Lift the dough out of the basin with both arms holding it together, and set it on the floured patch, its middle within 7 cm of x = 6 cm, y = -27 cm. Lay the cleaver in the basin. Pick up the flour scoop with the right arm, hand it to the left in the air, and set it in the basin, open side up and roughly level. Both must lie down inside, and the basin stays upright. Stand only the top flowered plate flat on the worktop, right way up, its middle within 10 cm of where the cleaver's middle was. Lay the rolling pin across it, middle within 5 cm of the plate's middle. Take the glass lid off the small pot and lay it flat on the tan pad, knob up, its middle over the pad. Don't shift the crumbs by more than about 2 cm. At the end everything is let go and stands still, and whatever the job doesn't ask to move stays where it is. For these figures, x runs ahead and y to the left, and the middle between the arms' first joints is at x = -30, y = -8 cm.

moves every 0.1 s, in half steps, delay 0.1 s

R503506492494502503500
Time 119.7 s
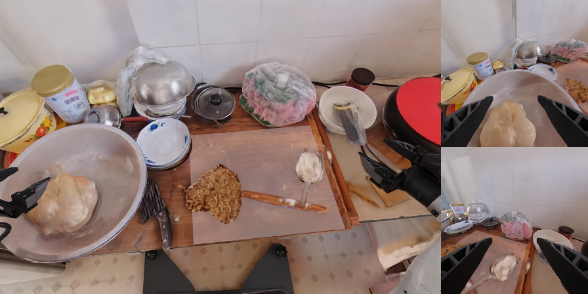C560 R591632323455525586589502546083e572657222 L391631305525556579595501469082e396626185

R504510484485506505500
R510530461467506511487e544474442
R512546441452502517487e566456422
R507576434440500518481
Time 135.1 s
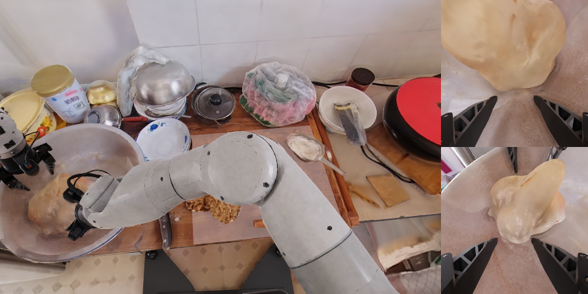C560 R403676292436577507536521591064e510584287 L363674320488598484441480422067e392579260

R500540502 L502534498e510506515
R498522500 L509516495e507492507
R498510500 L509504489
Re496502498 L509500493e497492494
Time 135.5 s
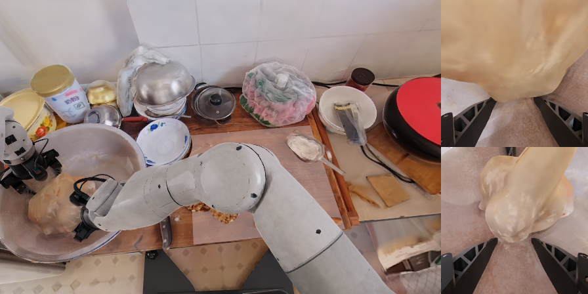C560 R402684293437577508536521591064e507589286 L365682319488598484441480422067e393581262

R496502500e494500495 L511500489
R494502501 L518500486
R496500504e500508500 L513500489e497490492
R498502504 L520502486
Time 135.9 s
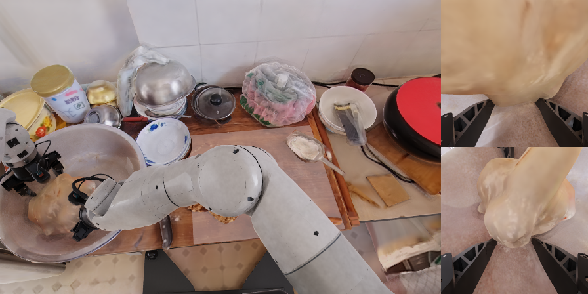C560 R401684293437577508536521591064e506589285 L367681317487598484441480422067e392578260

R496502502 L524502482
R496500504e500510500 L522504486e497492492
R494498501 L519504488
R492496501 L524506484
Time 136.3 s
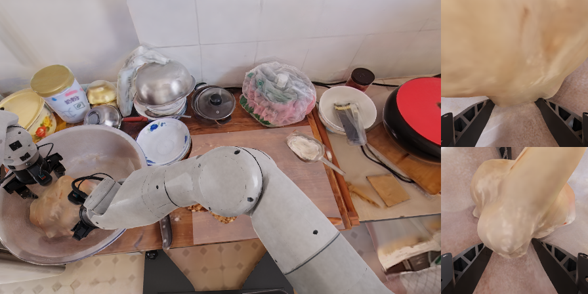C560 R401684294438578507536520591064e506590285 L368681315486598485442480421067e391576258

R494484503 L524494486
R494470503 L521482488496504496500
R491458507 L519476494
R490450517504504504500e500462498 L514472499
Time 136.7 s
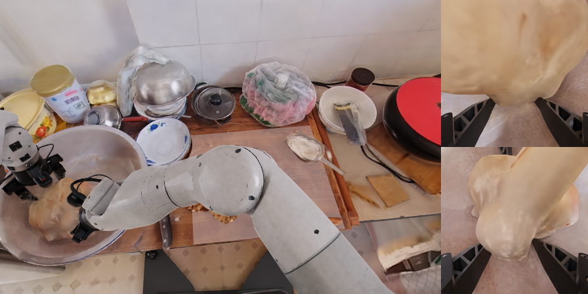C560 R402684292439579505535521591064e506590285 L370679314486598484441479422068e390575256

R490462515e498470496 L512484497
R488476515504502504500 L510496497
R489486513 L511504495
R489486513 L511504495
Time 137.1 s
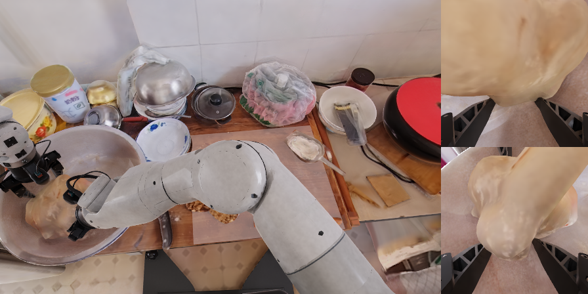C560 R402680292439579506536521591064e506586285 L370675314486598485441479422068e390573255

R488486515 L510504497
R488486515501502506500 L510504497
R488486515501502506500 L510504497
R489484513504502504500 L510504497
R489484513504502504500 L510504497
R489484513502502504500 L510504497
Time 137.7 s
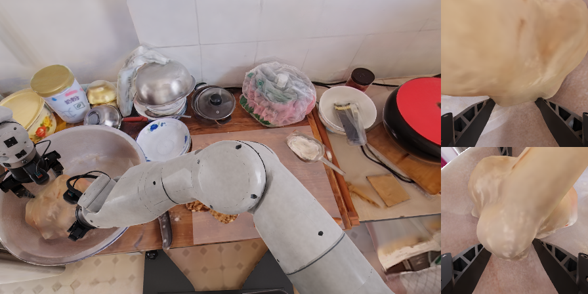C560 R402680292439579506536521591064e506586285 L370675314486598484441479422068e390573255

R489484513501502506500 L510504497
R489484513501502506500 L510504497
R489484513501502506500 L510504497
R489486513504504504500 L510504497
